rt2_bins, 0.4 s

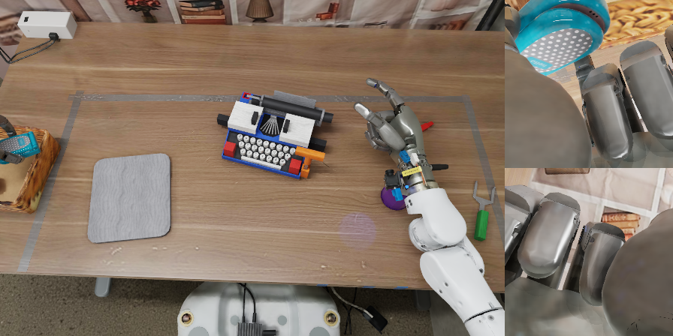R 624 -195 180, 45 89 7, -84 39 38, 95, tips -78 -111 229, -76 -226 228, -30 -138 134, -6 -138 134, 8 -149 123. L 548 530 107, 1 -3 -100, 84 54 -1, 47, tips -69 138 222, -70 198 223, -35 150 122, -17 156 123, 5 158 114. Camera 182 13 778, 44 1 -90, 1 -100 -1

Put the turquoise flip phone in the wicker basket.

0 128 128 128 128 128 128 0 128 128 128 128 128 128 128 128 128 128 128 128 128 128 128 137 158 111 134 130 132 156 128 128 128 128 128 128 128 128 128 128 128 128 128 128 128
